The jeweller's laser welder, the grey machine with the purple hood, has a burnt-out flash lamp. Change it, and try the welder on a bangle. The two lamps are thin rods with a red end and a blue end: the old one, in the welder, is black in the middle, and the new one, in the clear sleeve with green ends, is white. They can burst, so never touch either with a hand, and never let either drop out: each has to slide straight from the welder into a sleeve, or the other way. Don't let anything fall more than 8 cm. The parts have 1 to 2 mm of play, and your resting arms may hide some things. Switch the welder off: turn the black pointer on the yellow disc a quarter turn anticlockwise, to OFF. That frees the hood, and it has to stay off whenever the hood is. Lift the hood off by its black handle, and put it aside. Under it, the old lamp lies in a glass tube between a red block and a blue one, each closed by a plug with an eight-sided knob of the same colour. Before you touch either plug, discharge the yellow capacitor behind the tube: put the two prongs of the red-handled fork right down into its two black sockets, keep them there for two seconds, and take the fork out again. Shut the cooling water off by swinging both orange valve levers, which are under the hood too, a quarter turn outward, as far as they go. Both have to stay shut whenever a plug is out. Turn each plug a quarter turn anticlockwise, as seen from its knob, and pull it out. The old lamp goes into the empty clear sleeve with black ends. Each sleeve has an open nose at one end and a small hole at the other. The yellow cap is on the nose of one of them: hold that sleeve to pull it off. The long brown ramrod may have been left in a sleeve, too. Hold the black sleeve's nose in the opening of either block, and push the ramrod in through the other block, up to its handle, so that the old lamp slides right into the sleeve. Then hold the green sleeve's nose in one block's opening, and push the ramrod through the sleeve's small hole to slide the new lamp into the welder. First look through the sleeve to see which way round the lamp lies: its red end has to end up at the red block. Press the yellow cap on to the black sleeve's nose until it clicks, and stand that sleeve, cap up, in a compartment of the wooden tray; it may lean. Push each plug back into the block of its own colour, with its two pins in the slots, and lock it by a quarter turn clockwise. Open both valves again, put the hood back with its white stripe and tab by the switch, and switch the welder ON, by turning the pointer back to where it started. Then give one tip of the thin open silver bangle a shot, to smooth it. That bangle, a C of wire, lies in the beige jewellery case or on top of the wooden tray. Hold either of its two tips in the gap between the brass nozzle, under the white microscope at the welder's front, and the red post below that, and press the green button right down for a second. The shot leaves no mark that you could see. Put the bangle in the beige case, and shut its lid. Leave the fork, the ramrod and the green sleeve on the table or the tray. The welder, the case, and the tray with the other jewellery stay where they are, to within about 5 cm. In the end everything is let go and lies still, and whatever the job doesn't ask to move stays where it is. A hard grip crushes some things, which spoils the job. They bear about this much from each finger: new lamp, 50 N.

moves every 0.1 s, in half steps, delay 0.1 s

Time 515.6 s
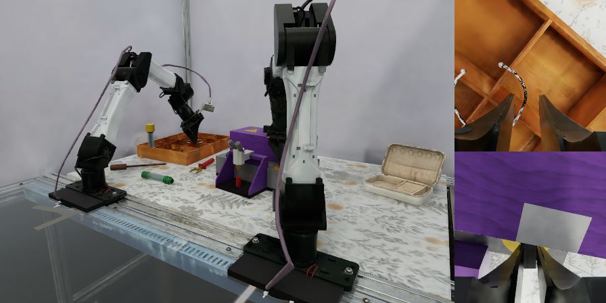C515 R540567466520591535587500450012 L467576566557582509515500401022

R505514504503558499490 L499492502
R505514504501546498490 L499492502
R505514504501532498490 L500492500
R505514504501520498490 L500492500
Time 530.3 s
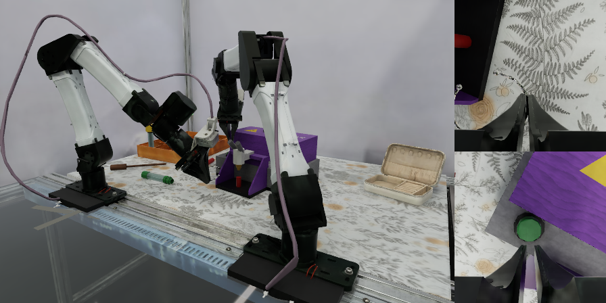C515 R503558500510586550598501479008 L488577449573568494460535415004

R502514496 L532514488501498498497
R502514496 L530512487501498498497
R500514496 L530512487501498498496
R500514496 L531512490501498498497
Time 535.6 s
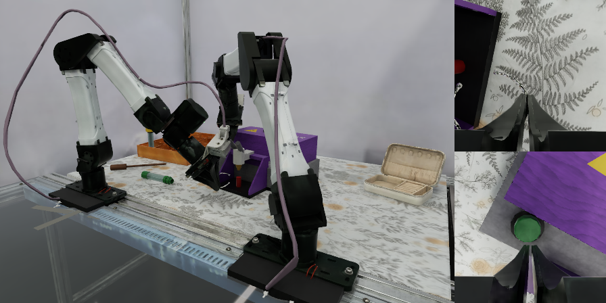C515 R503562499510587548598500480002 L494581448572569496460537416004

R498516505 L509514524515506500497
R498512504 L506508520511504500497
R498512504 L507504519509504500497
R498512504 L512500523505502498497
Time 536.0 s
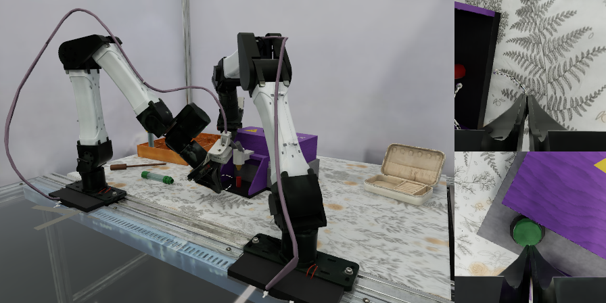C515 R503564499510587548598500480000 L495584449571570498457541420004

R498510505 L512498523
R498508504 L513498525
R498502504 L512498523
L511498518
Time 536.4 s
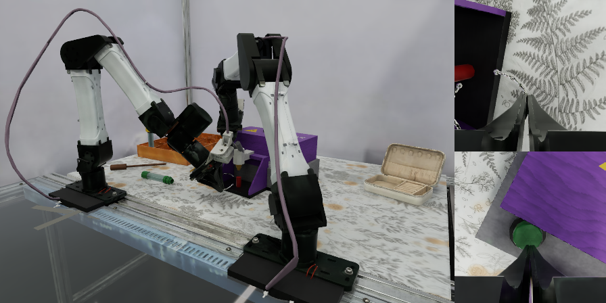C515 R503565499510587548598500480000 L497583451572569500458543420004

L508500512
L501502507
L500502504
L499502506
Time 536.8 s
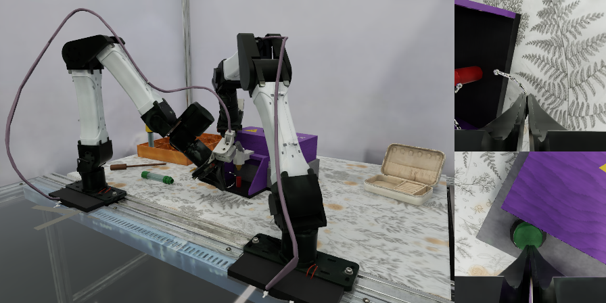C515 R503565499510587548598500480000 L498583452572569500459543420004

L499502506
L499502506
L499502506
L499502506
L499502506
L498502504
hold
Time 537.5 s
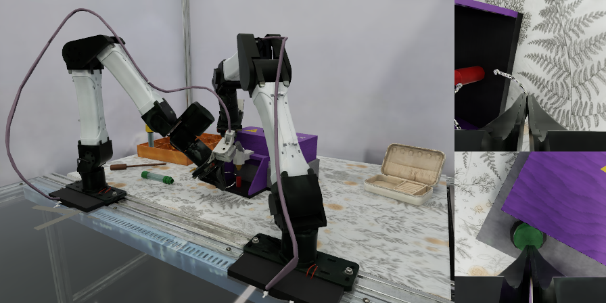C515 R503566499510587548598500480000 L498583453572569500458544420004

hold
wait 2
L502502505
L505502509
L509502513
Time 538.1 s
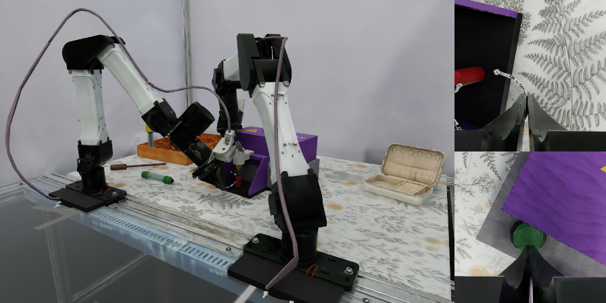C515 R503566499510587548598500480000 L498583454572569499457544421004

L512498512
L516494509
L516494509
L511496505
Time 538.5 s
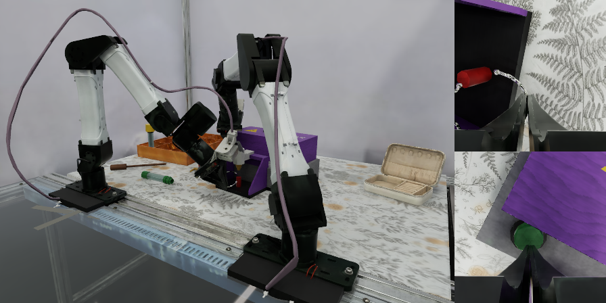C515 R503566499510587548598500480000 L500583456572569500458543420004

L505500502
L502500501
hold
hold
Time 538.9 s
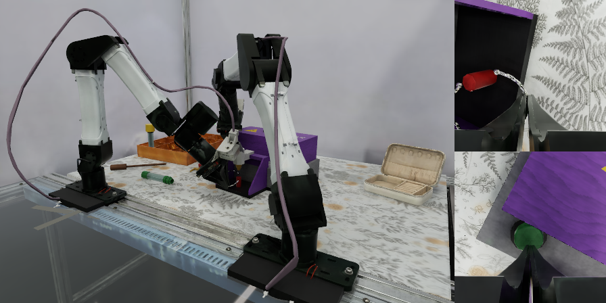C515 R503566499510587548598500480000 L500583456572569499458544421004

R502508501
R502514501
R502514501
R501522498
R502526496
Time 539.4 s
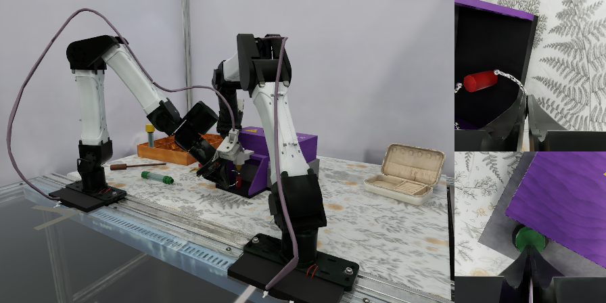C515 R502566500510586550598501480000 L501583456572569499457544421004

R502528495
R502530495
R502530495
R502530495
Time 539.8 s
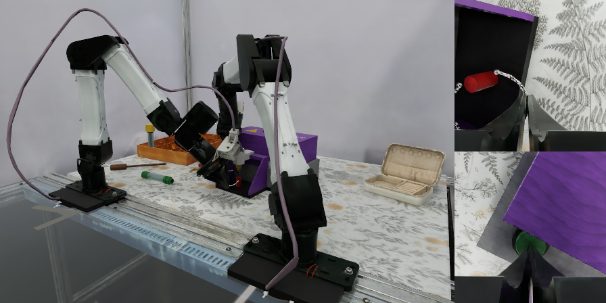C515 R502567501509586550598501480000 L501583456572569499457544421004

R504530491
R504526491
R505524489
R503524488494500499500
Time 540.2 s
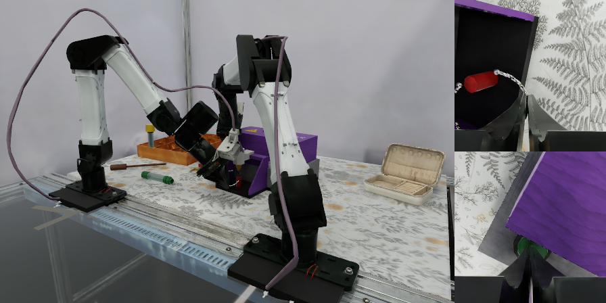C515 R502568501509585551598502480000 L501583456572569499457544421004

R504524486492500499500
R504524486492500499500
R505524485492500499500
R505524485492500499500
R505524485492500499500
R505524485492500499500
R505524485492500499500
R505522485492500499500
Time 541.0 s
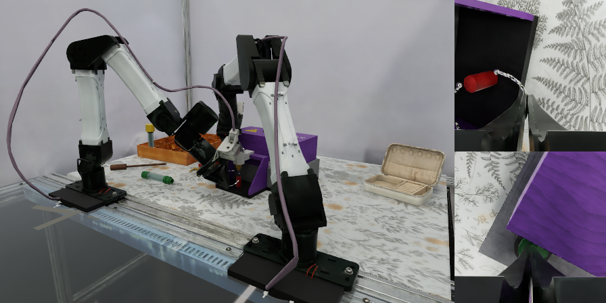C515 R502568502509585552598502480000 L501583456572569499457543421004

R505522485492500499500
R505522485492500499500
R505522485492500499500
R505522485492500499500
R505522485492500499500
R505522485492500499500
R505522485492500499500
R505522485492500499500
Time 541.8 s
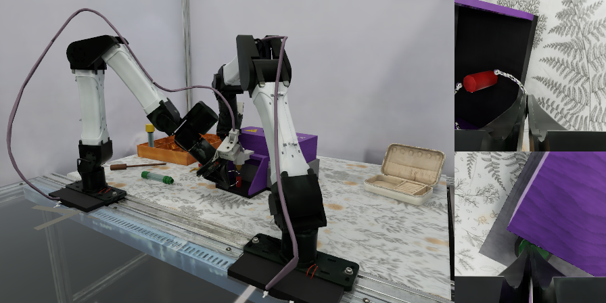C515 R502568502509585552598502480000 L501583456572569499457543421004

R505522485492500499500
R505522485492500499500
R505522485492500499500
R505522485492500499500
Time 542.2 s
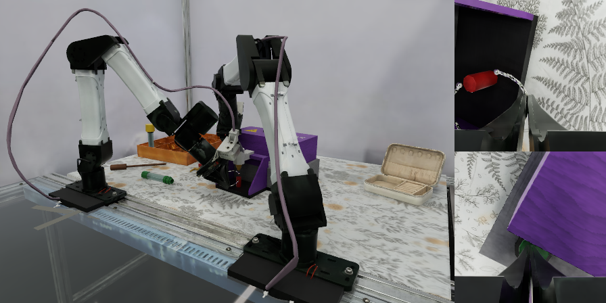C515 R502568502509585552598502480000 L501583456572569499457543421004

R505522485492500499500
R506522483492500499500
R506522483492500499500
R506524483492500499500
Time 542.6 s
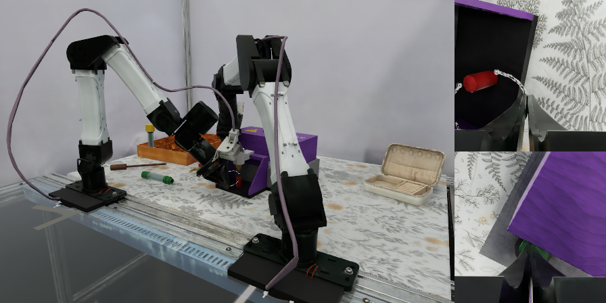C515 R502568502509585552598502480000 L501583456572569499457543421004

R506526481490500498500
R506526481490500498500
R506528481490500498500
R507530479490500498500
R507530479490500498500
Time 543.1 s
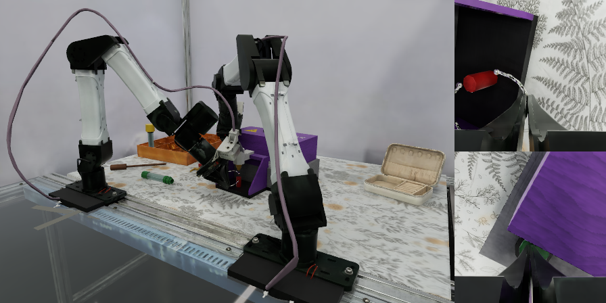C515 R502568502509585553598502480000 L501583456572569499457543421004

R507530479490500498500
R507530479488500497500
R507530479488500497500
R507530479488500497500
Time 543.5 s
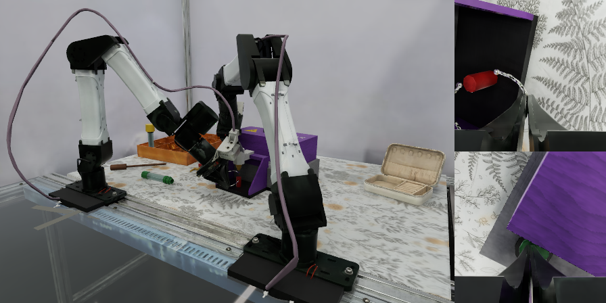C515 R502568502509584553598502480000 L501583456572569499457543421004

R507530479488500497500
R507530479488500497500
R507530479488500497500
R507530479488500497500
R507530479488500497500
R507530479488500497500
R507530479488500497500
R507530479488500497500
R507530479488500497500
R507530479488500497500
R507530479488500497500
R507530479488500497500
R507530479488500497500
R507530479488500497500
R507530479488500497500
R506514476488500497500
R506496476488500497500
R507480475488500497500
R508464473488500497500
R508448468488500497500
R507438466490500498500
R503424469
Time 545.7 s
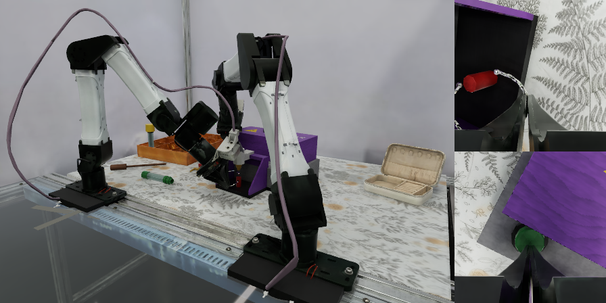C515 R503566500510586550598500480000 L501583456572569499457543421004

R501416468
R500408465 L494500493
R501394463 L489498486
R502400472507502503500 L481498478
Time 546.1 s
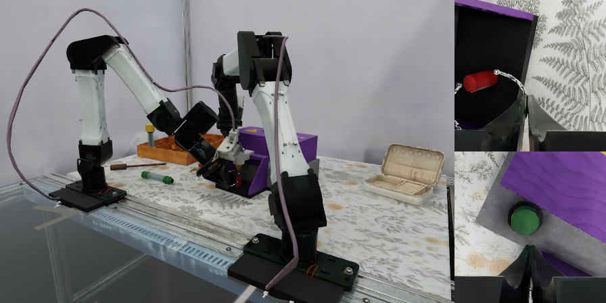C515 R503562496511589545598498481000 L501583456572569499457543421004

R503410479509502504500 L475498473
R504426486509502504500 L467496465
R503440488509502504500 L459494464
R501444492509502504500 L457490465497494501497
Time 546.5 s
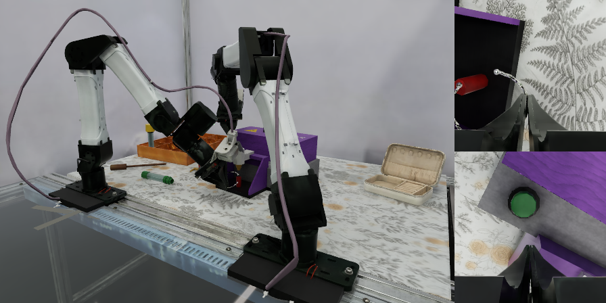C515 R503557494511589545598498481000 L499583453572569498456544422004

R502444495509502504500 L458490466495494502497
R502444495509502504500 L466492474493492506497
R502444495509502504500 L471496481490492507497
R502444495509502504500 L478500486490490508497
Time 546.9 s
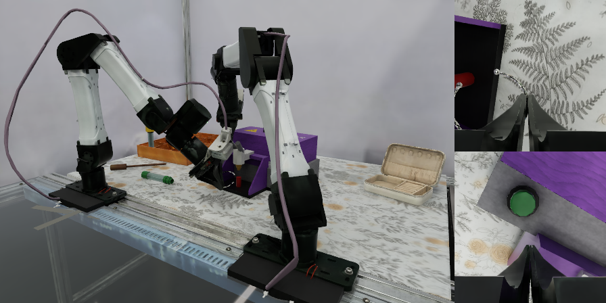C515 R503557494511589545598498481000 L496581447572569496455542421004

R502444496512502503500 L487494485489492506497
R502446496512502503500 L501484470478492510497
R502452496509502504500 L512476455468490512497
R502460496507502503500 L515478443459490519497
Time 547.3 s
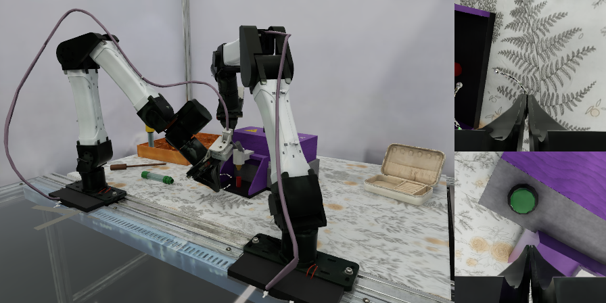C515 R503555494510588546598499481000 L495581446569572496457536417004

R501464498507502503500 L506494439453488527497
R501466498507502503500 L488518444456490535497
R501464498507502503500 L478526453458490536497
R501466498507502503500 L477528463464490532497
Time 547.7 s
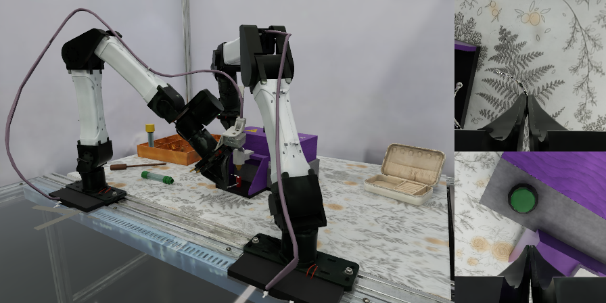C515 R503554493510588546598499480000 L499577438564575484458517411004

R501466498505502502500 L479524469471492526497
R501466498506500501500 L485528476478494519497
R501464498505500502500 L487532481485496513497
R501466498508500501500 L491530487490496508497
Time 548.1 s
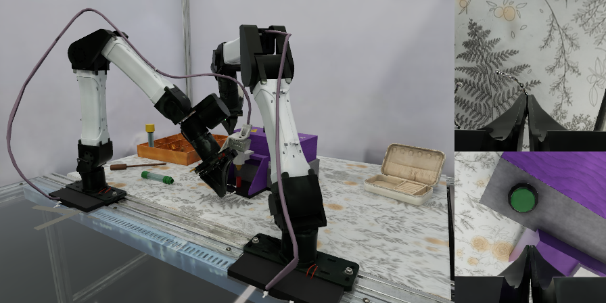C515 R503554493510588546598499480000 L498581435556580477460502408004

R501466498508500501500 L493526492491496505497
R501468498505500502500 L494524493494498504497
R501468498505500502500 L494524495495498502497
R501468498508500501500 L490530498
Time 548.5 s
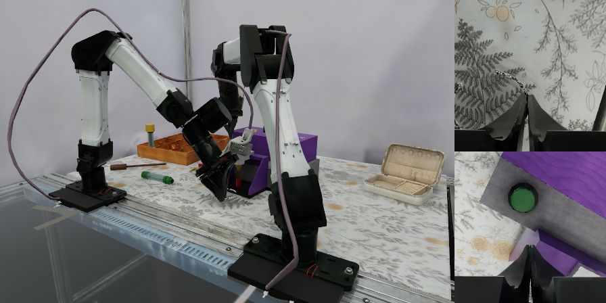C515 R503554493510588546598499480000 L498583434555580476461499408004

R501468498508500501500 L488534497
R501468498508500501500 L486532498
R501468498508500501500 L486526496
R501468498505500502500 L488518497
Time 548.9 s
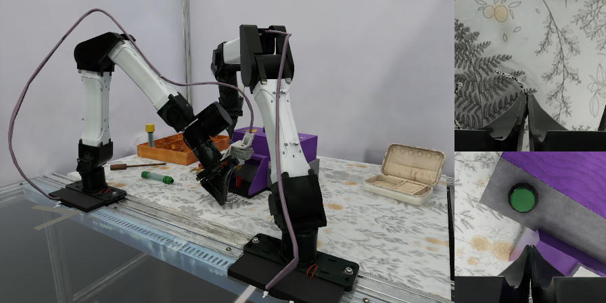C515 R503554493510588546598499480000 L498586434555580476461499408004

R501470498505500502500 L488514497
R500480500 L488516497
R500488500 L486516498
R500490500 L486516498496498505497
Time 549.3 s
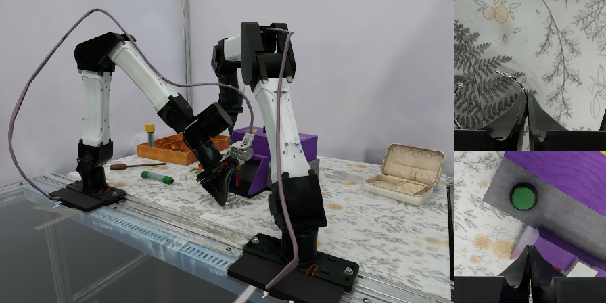C515 R503551493510587548598500480000 L498586434555580476461499408004

R500490500 L486516498496498505497
R500490500 L486516498496498505497
R500490500 L486516498498498505514
R500492500 L486516498498498505511
R500494500 L486516498498498505509
L486516498498498505500
